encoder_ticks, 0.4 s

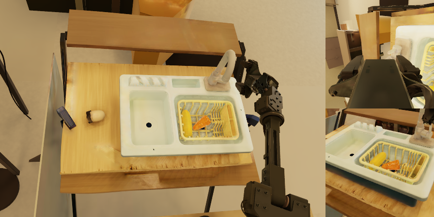R joints -20 3 7 27 32 54, 416 -114 186, 78 -3 -63, -63 1 -78, 56. Camera -8 249 770, 46 -19 -87, -6 -98 18
1816,2083,2130,2355,2416,2663,56

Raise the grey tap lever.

1812,2075,2130,2353,2418,2666,56
